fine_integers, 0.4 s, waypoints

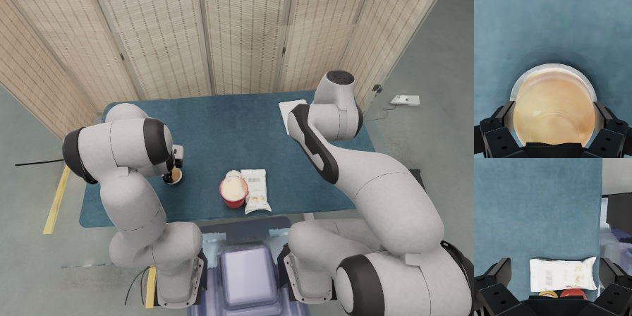R 332 -243 324, 1 1 -100, -100 0 -1, 85. L 391 319 34, 0 -1 -100, -100 -3 0, 71. Camera -181 20 1123, 51 0 -86, -3 -100 -1
33160,-24269,32352,-22097,22053,-1,8493,39081,31930,3358,22474,-21855,26,7120

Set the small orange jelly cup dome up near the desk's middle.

33160,-24269,32352,-22097,22053,-1,8494,38966,32070,6919,22472,-21832,-16,3992
